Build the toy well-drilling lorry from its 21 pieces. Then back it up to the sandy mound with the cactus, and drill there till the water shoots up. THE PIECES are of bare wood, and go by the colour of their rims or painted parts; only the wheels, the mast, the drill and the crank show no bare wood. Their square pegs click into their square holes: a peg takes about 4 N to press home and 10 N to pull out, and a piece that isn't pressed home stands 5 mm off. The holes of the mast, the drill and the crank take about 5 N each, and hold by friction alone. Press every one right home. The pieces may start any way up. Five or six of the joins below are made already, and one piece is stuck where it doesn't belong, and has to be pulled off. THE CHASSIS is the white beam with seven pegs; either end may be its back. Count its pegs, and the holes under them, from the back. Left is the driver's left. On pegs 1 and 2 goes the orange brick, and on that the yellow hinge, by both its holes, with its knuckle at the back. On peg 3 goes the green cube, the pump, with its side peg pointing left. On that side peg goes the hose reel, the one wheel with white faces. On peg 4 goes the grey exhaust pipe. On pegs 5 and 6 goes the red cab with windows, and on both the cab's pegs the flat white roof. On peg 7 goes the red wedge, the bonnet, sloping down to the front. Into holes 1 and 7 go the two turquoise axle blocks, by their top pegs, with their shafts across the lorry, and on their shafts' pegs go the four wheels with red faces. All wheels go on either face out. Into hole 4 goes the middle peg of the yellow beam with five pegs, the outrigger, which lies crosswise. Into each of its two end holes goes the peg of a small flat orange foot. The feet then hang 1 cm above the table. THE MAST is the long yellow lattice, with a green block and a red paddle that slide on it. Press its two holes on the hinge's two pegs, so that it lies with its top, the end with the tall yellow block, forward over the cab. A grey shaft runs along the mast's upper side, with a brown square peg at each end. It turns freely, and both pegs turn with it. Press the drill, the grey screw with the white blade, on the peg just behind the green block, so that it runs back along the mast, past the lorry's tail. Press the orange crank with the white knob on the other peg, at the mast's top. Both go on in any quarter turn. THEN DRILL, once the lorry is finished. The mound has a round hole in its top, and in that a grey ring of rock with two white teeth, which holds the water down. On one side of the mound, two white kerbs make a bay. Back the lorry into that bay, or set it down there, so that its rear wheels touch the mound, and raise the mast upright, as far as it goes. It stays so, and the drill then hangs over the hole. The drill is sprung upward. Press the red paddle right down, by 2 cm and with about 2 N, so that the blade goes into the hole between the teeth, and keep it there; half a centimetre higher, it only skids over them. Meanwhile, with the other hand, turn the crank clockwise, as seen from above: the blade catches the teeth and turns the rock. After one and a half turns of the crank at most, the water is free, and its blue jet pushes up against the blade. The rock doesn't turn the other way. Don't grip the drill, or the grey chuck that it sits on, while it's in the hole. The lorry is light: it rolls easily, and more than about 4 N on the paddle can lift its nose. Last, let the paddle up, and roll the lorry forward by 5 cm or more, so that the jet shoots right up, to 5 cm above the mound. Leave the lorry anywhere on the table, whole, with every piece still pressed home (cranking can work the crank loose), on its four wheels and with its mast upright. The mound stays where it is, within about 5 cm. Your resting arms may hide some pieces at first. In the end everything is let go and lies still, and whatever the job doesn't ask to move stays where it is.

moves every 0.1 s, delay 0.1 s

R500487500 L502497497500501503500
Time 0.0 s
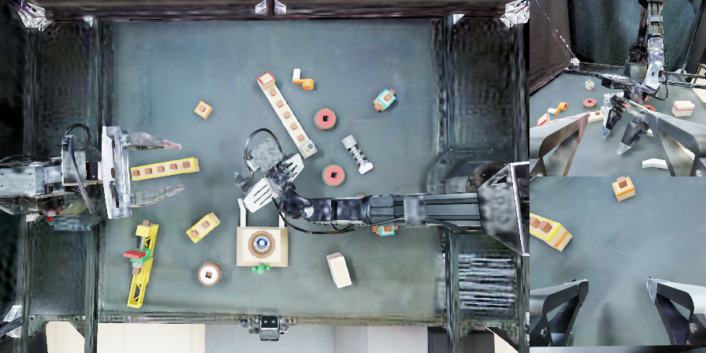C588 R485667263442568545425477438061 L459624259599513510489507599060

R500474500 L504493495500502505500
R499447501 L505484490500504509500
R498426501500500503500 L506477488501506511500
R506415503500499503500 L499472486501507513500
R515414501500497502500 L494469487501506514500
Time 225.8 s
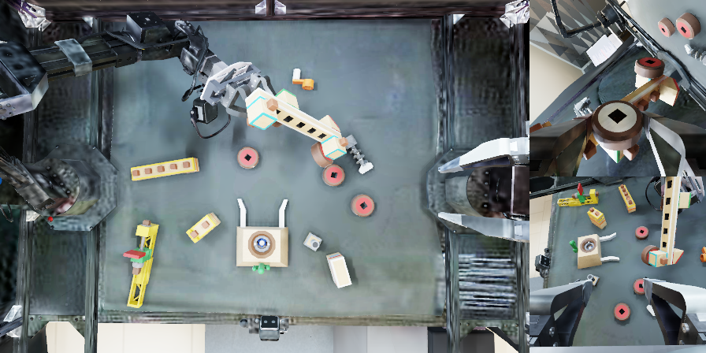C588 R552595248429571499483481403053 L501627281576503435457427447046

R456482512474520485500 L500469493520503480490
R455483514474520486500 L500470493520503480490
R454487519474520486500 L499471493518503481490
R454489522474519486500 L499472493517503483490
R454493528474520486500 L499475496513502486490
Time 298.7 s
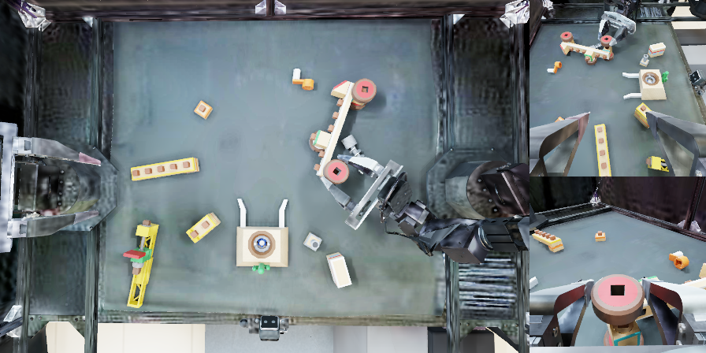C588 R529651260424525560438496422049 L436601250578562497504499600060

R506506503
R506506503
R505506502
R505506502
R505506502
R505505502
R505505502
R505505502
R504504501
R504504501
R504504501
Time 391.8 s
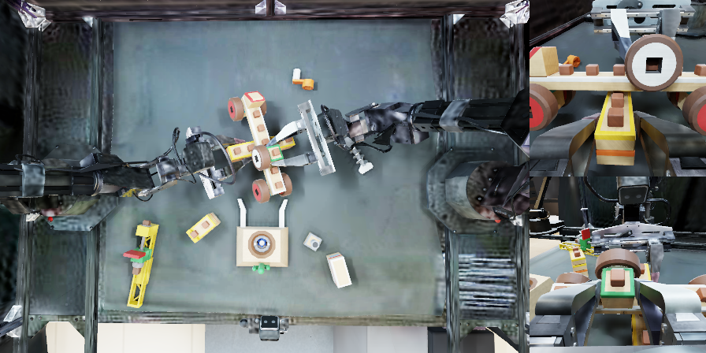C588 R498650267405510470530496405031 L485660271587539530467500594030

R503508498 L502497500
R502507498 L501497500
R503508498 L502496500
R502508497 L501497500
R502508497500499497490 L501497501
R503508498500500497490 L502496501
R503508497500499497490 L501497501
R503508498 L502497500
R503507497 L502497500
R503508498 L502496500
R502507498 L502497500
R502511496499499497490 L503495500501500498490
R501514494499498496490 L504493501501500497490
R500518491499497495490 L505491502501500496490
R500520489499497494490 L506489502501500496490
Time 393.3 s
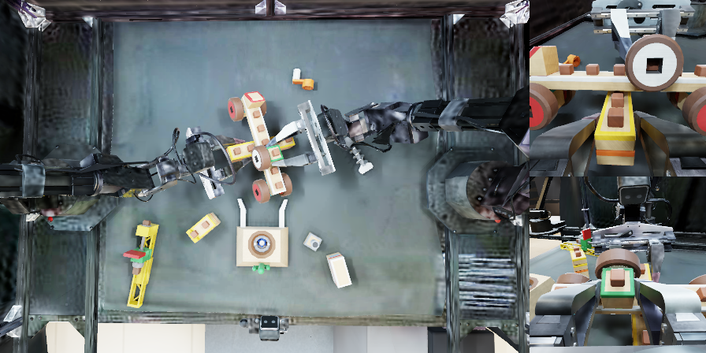C588 R498650267405509469531496405031 L485661271587539531467500594031

R502519492498497493490 L505489501501500496490
R505519493497497492490 L505489501501500496490
R503519495498498495490 L505489501501500496490
R501518495499499498490 L505489501501500496490
R503519491500499495490 L505490501501500496490
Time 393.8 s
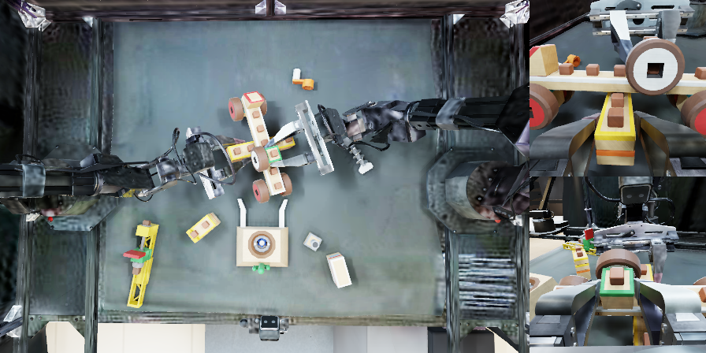C588 R497650267406509467533496406031 L485661271587539531467500594031

R504519488501500490490 L506489501501500496490
R502517490502500493490 L505489501501500496490
R501517491501500497490 L505489502501500496490
R503517493499499496490 L506488501501500496490
R506517494497498494490 L506488501501500496490
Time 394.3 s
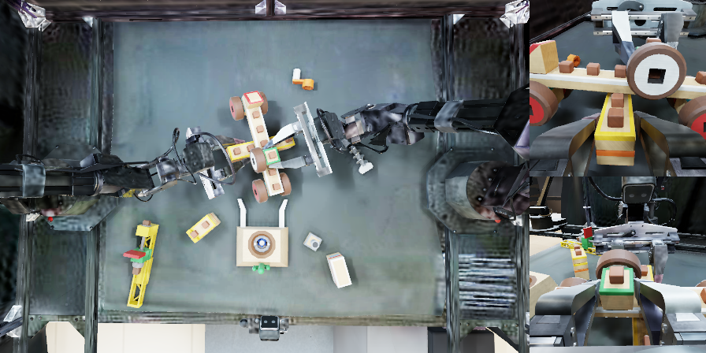C588 R496650266406510468532499405031 L485661271587539531467500594031

R505512497497499495490 L504493501
R504508501498501497490 L503495501501500498490
R504504502498501498490 L501497501500500499490
R503501503499502499490 L500500500
R503501503
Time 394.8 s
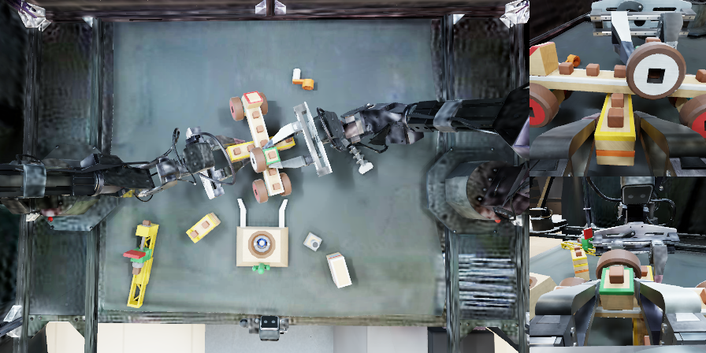C588 R496650266406509468532498405031 L485661271587539531467500594031

R503502502
R504502501
R504501502
R504502501
R503502501
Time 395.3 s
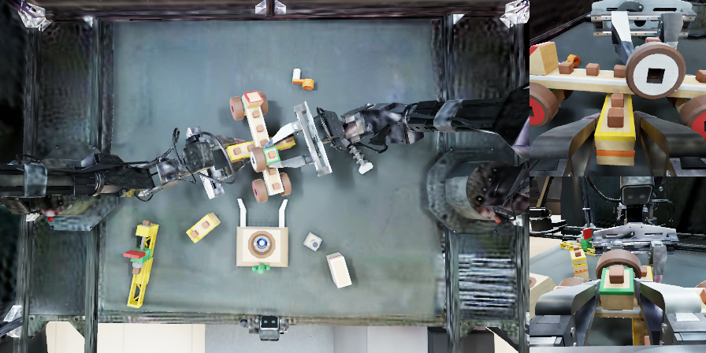C588 R496650266406509468532498405031 L485661271587539531467501594031

R504503501
R504502501 L500498499
R503501501
R504502501
R503502501
R503502501
R504502501
R503507498499500497490 L502496500
R503512494499498496490 L504493500501500498490
R502517491499497495490 L505490501501500497490
R501520489499496494490 L507487501501500496490
R503519491497496493490 L507487501501500496490
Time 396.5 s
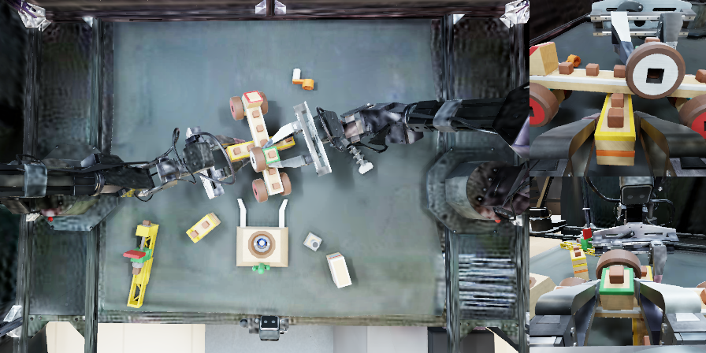C588 R496650266406509468532498405031 L485661271587539531467500594031

R505519493495496491490 L506487502501500496490
R504519495497498495490 L507487502501500496490
R501518494499499500490 L506487502500500496490
R503519489501499495490 L507487501500500496490
R505520485502499488490 L507487501501500496490
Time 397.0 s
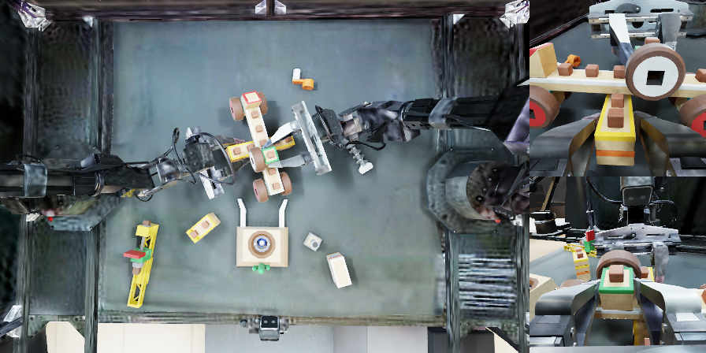C588 R496651266406507466534497406031 L485661271587539531467500594031

R502518487503500491490 L507487501501500496490
R501517489502501498490 L507487501501500496490
R503516491499499498490 L507486502501500495490
R507517493496497494490 L507486502501500495490
R506511497496498495490 L505490502500500497490
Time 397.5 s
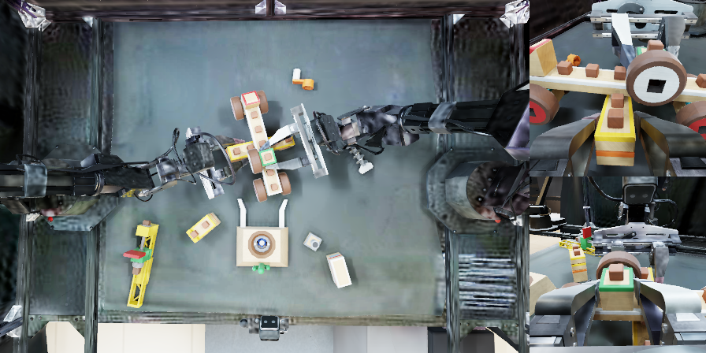C588 R495651266406509468532500405031 L485661271587539531467500594031

R504505500498500497490 L503494501500500498490
R503502502499501499490 L502497500500500499490
R503498504499502500490 L500499500499500500490
R504499504
R503499503 L501498501
R503499502 L501498500
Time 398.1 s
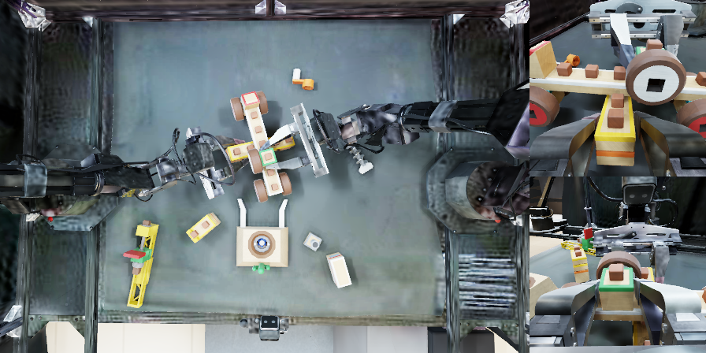C588 R495651266406509467533499406031 L485661270587539530467500594030

R503500503
R503499503 L501498501
R503499502 L501498500
R503499502
R503499503
R503500504 L501498501
R502499502 L501498500
R502500502
R501499502
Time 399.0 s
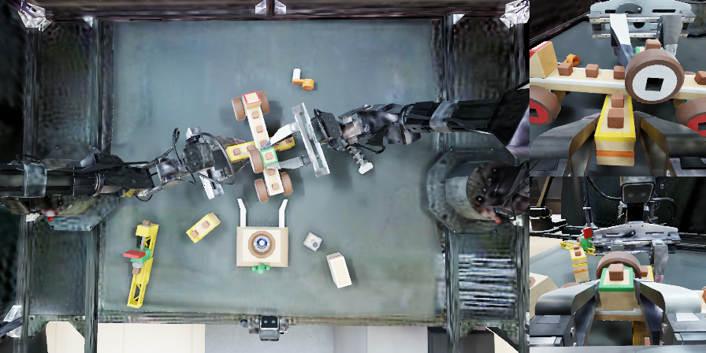C588 R496651266406509468532498405031 L485661270587539530467500594030

L501498501
R501499501
R501498501
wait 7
R500504498500499499490 L502497500501500499490
R501507497499499498490 L503495500501500498490
R501511494499498496490 L504492501501500497490
R501514492499497495490 L505490501501500496490
R502517490499497494490 L506489501501500496490
R502519488499496494490 L508486501502500495490
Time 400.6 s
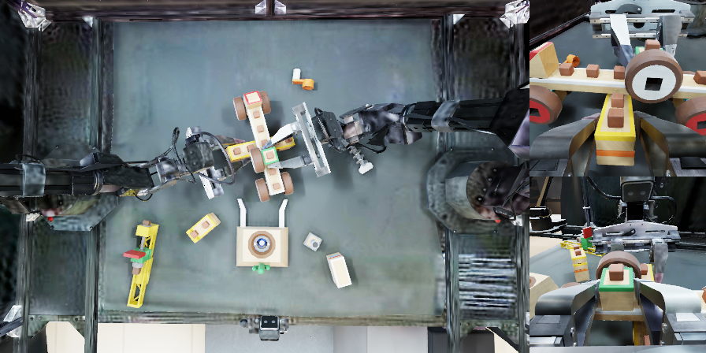C588 R496651266406510468532497405031 L485661271587539530467500595030

R504521491497495492490 L507486501501500495490
R506520494495494491490 L507487502501499495490
R503519493497496496490 L507487502501499495490
R498517494500499502490 L507487502501499495490
R499518489502499496490 L507487501501500495490
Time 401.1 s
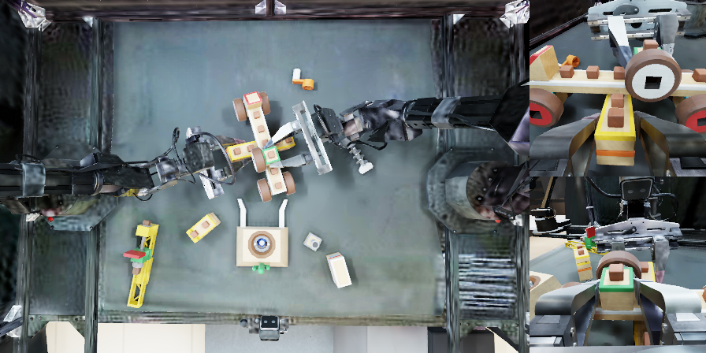C588 R497651266407509465534495406031 L485661271587539530467500594030

R501518482504499488490 L507487502502500495490
R499519483504500491490 L507487501502500495490
R497516485502500499490 L507486501502500495490
R500517488499498499490 L507488501501500496490
R503518490495495495490 L507487501501500495490
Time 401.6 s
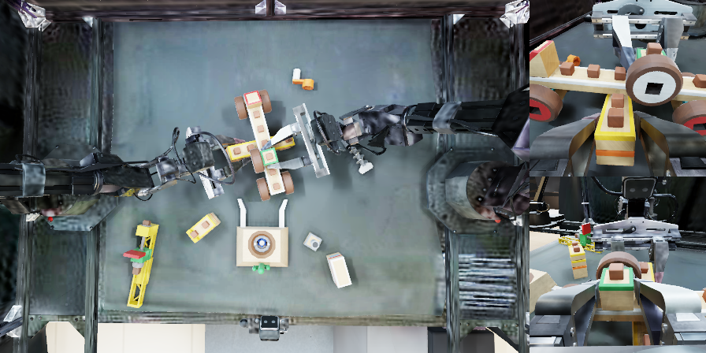C588 R496652266406511469531500405031 L485661271587539530467501594030

R502511494496497496490 L505491501501500497490
R500504498498498499490 L502496500501500499490
R499500500500500500490 L501498500
R499496503500501501490 L500501500500499500490
R499497502
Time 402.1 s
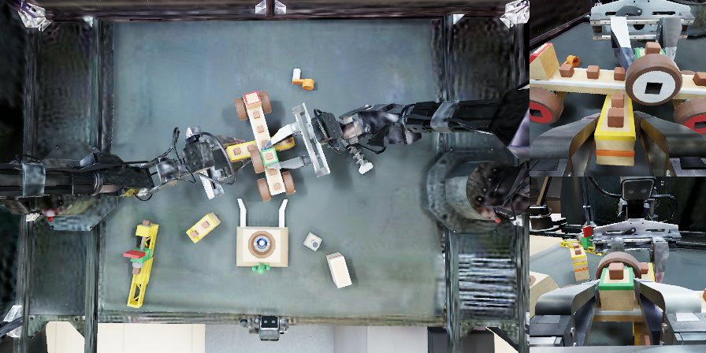C588 R496651266406510468532497405031 L485660271587539530467500594030

R499498501
hold
hold
R499499499
R499499499
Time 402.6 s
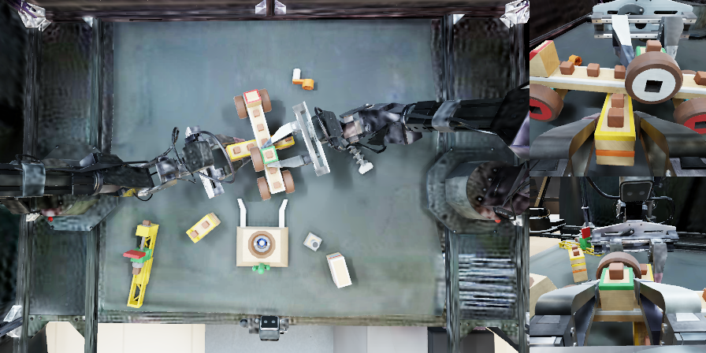C588 R496651267406510469531497405031 L485660271587539531466501594030

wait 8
R501500500
R502500501
R504500501
R506500503
R507501503
R508501504
R508502505
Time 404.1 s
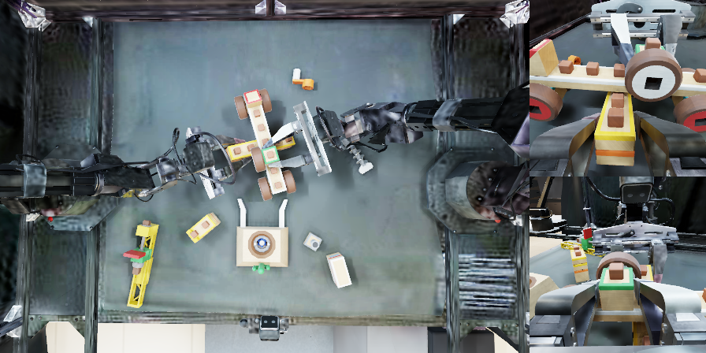C588 R496650267406509468532498405031 L485660271587539531466500594030

R508502504
R507503501
R505503500
R504502499
R504503499
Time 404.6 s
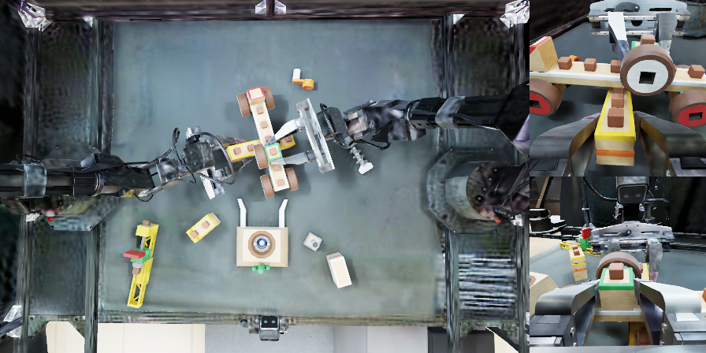C588 R498650268406509468532497405031 L485661271587539531466500594030

R504503498
R504503499
R504503500
R503502500
R503502500
R503502500
R503503500
R502502500
R502502500
R503503500
R502503499
R502502500
R502503500
R502502500
R502502499
R502502499
R504493501
R506485503
R513472501499505502490
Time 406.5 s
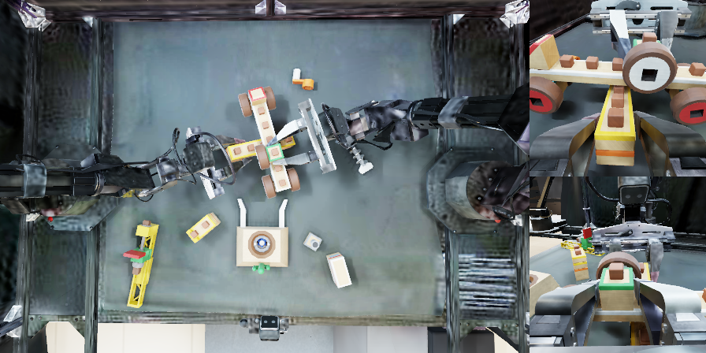C588 R499649268406509468532498405031 L485661271587539531466500594030

R521464499499510504490
R533469493498514504490
R541478488498516504490
R543500481498512500490
R543517478498508496490
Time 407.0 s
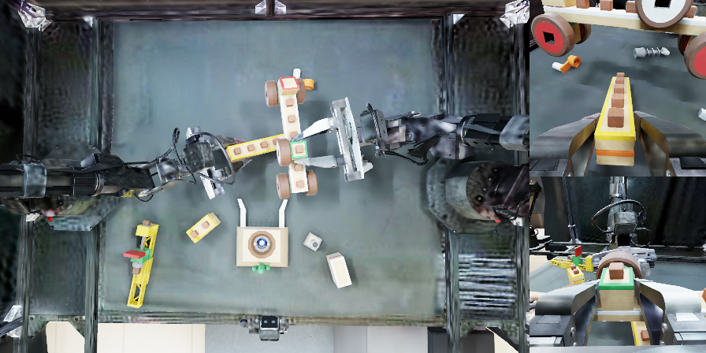C588 R511637266401504485515498401031 L485661271587539531466500594030

R538530477498503493490
R534535475498499492490
R525533481498498493490
R517533485498498494490
R510528490498499495490
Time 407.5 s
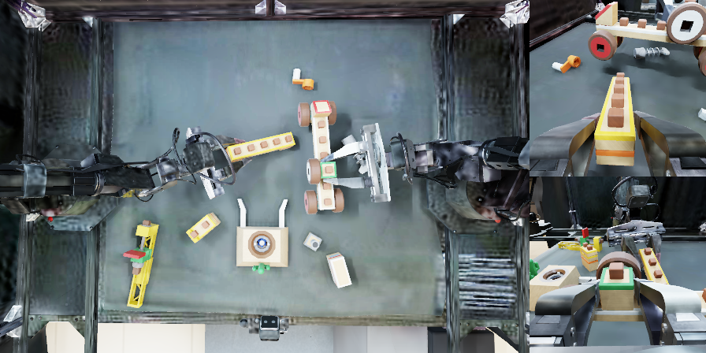C588 R525647258401511488511496401031 L485661271587539531466500594030

R505523493499499497490
R503516495
R503511496
R503507496
R503507496
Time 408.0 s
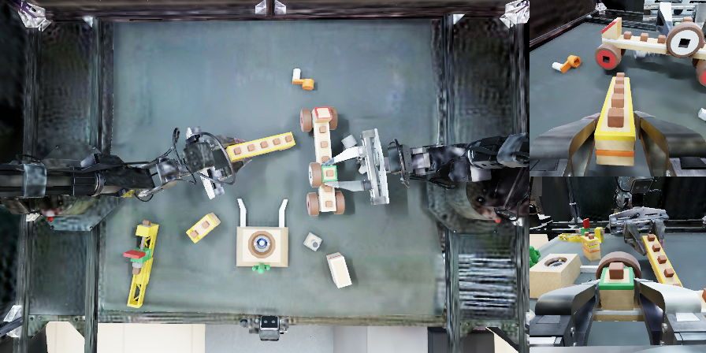C588 R527652257401512488511496401031 L485661271587539531466500594030

R503507497
R503507496
R502507496
R502507497
R503507497
R503507496
R502506496
R503507497
R503507496
R503507497
R502507497
R502507497
R503510495499499497490
R505513493498498496490
R505513493498498497490
R504514494499498497490
R504514495499498498490
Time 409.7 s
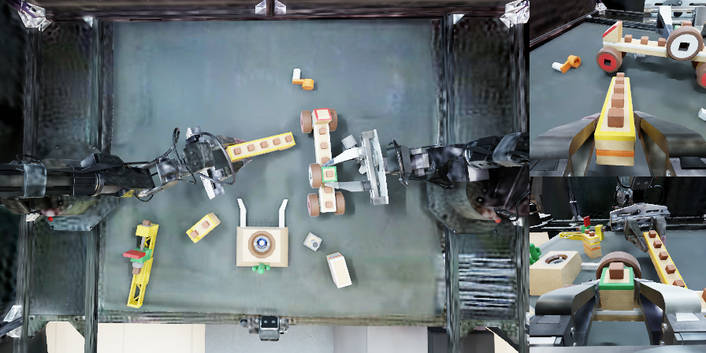C588 R527654257402513488511495401031 L485661271587539531466500594030

R503514495
R503513495
R502513497
R502510497
R502507498
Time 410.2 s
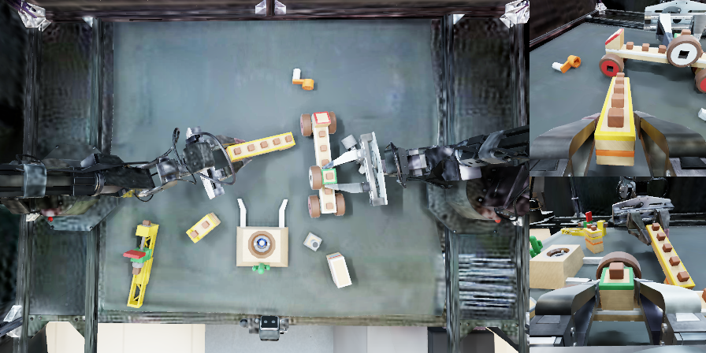C588 R527657256402513487513494401031 L485661271587539531466500594030

R501506498
R501506497
R501505497
R501506498
R501506498
R501505498
R501505498
R501506497
R501505498
R501506498
R501505498
R499503499
R498501501500500500490
R499501500500500500514
R499501500500500500514
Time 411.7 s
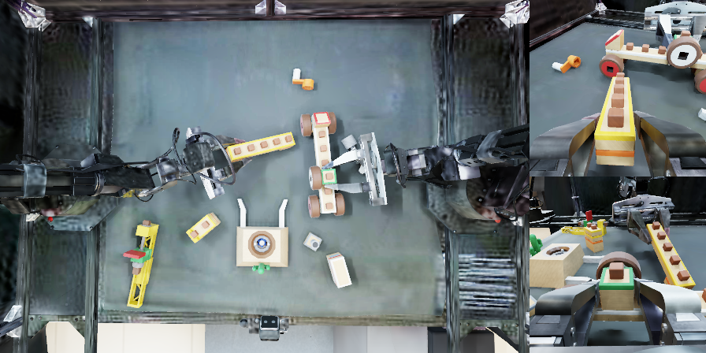C588 R527657256402514487513495401031 L485661271587539531466500594030

R499501499500500500512
R500503498
R500503499
R500504498
R500504497
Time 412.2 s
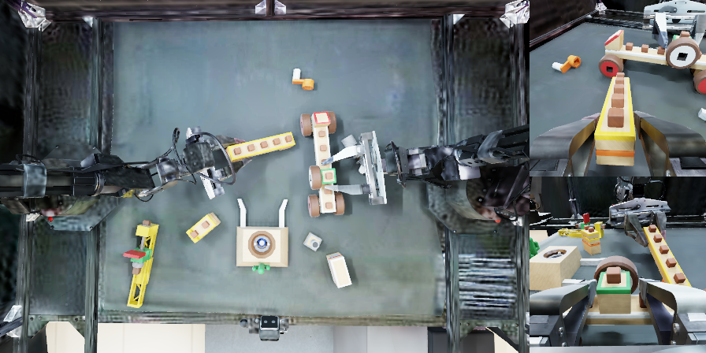C588 R527656257401512488511495401043 L485661271587539531466500594030

R500505498
R500504497
R506497498
R513490499
R519482499498498497508
R522477499498498496508
R517475496498498495505
R511475495498498495500
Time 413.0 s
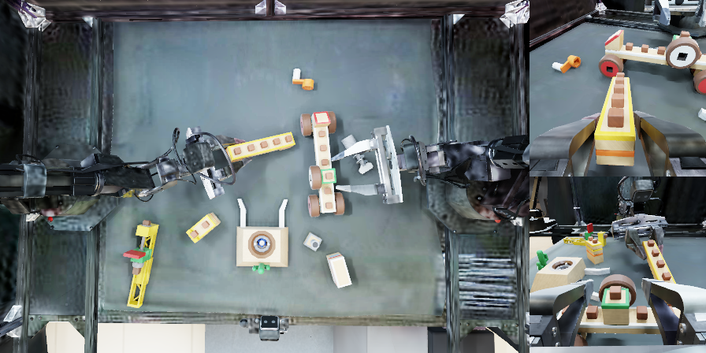C588 R532646257401511487513496401050 L485661271587539531466500594030

R504479502499502494500
R501482512499507493500
R487491538497516491500
R475498559495523490500
R470503572490529489500
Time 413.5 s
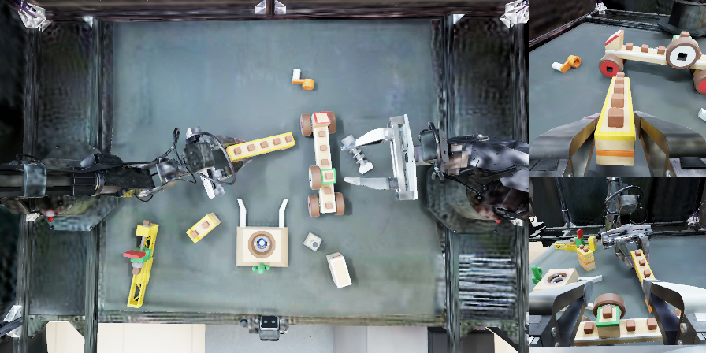C588 R532636264402518498501493400051 L485661271587539531466500594030

R470505575486532488500
R474508571481532488500
R476509565478531489500
R480511554475529490500
R481512545472528491500
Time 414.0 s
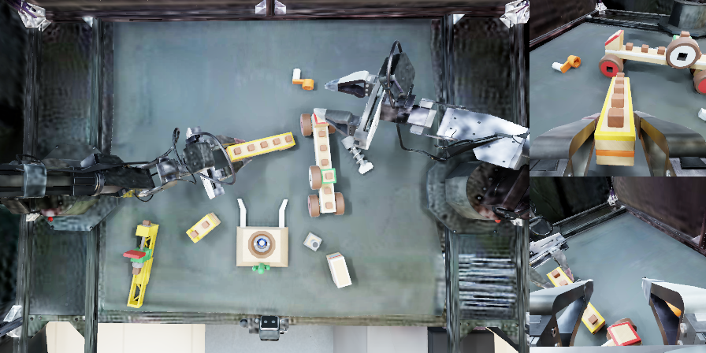C588 R522637294414537536453474415051 L485661271587539531466500594030

R480514530469525492500
R480514520467523493500
R477512506465519493500
R475510497465515494500
R471505484463512496500
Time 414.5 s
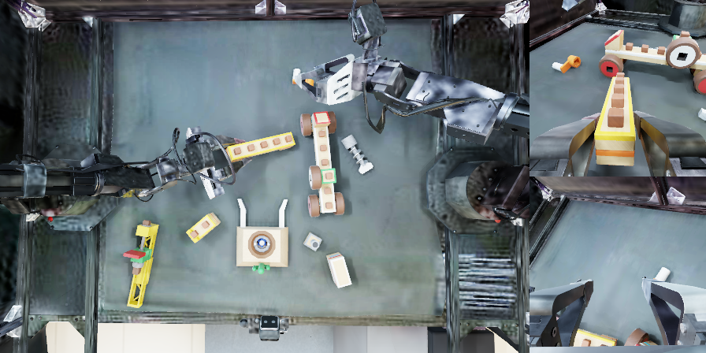C588 R515641305434564540425449458051 L485661271587539531466500594030

R468502474462509496500
R465494463461505497500
R464488457461501498500
R486505454466496489500
R507524455471491480500
